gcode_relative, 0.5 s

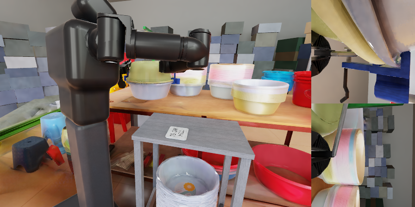R 606 3 337, 89 45 1, 45 -89 -1, 12. L 452 313 334, 84 40 37, -44 90 1, 12. Camera -275 -706 360, 68 68 -28, 71 -71 0

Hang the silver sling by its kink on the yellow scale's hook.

T1 G91 G1 X-3.5 Y23.9 Z0.0 A0.4 B0.1 C1.7 S0.0
T2 G91 G1 X-15.8 Y17.1 Z-0.1 A0.0 B-0.1 C2.5 S0.0
